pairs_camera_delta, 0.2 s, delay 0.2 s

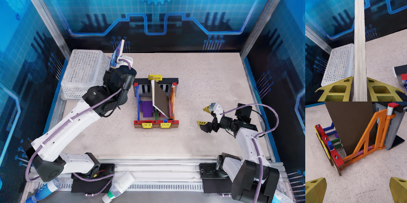R 238 70 899, -79 -23 57, 52 -75 42, 69. L -145 -124 751, -19 -61 77, 90 20 39, 10. Camera 970, -1 -49 -87

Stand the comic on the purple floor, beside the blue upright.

R: rotation rx=+0.1 ry=+0.0 rz=+0.0 grip=+1 | L: position x=+27 y=+25 z=-28 rotation rx=-4.1 ry=+10.9 rz=-6.4 grip=-10
